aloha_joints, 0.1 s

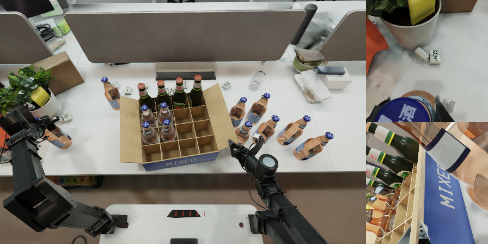R joints 7 57 13 29 -22 52, 306 -196 154, 84 49 -24, 9 -56 -82, 4. L joints 41 91 74 -24 7 5, 363 587 202, 63 38 -68, 53 -85 0, 40. Camera -8 2 896, 48 0 -87, 0 -100 0
[0.712, 1.590, 1.296, -0.424, 0.129, 0.093, 0.46, 0.130, 0.987, 0.233, 0.505, -0.387, 0.907, 0.04]

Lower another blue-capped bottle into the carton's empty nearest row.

[0.662, 1.452, 1.355, -0.524, 0.154, 0.104, 0.00, 0.130, 0.987, 0.233, 0.505, -0.387, 0.907, 0.00]
